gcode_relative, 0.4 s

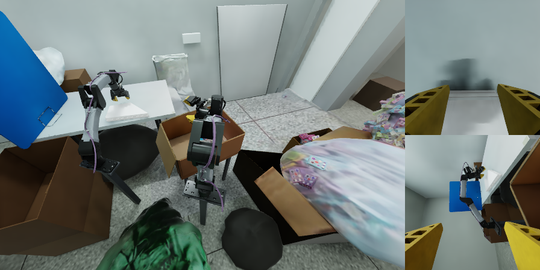R 314 -130 252, 22 97 -9, -1 -9 -100, 92. L 538 525 63, 29 19 -94, 56 -83 0, 72. Camera -260 -366 715, 66 17 -74, 26 -97 1

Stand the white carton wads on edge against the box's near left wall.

T1 G91 G1 X-1.4 Y0.6 Z1.1 A0.2 B-0.2 C0.3 S93.0
T2 G91 G1 X-0.3 Y0.1 Z-1.3 A0.0 B-0.1 C0.0 S70.8
